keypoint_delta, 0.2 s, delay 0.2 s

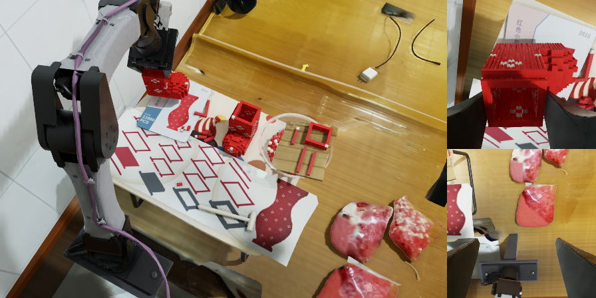R 362 488 155, 24 86 45, 89 0 -46, 87. L -158 681 556, 5 92 39, 99 1 -14, 55. Camera 800, 1 89 45, 100 -1 0

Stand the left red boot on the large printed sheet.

R500500500500500500500500500 L472481436489496511514496507
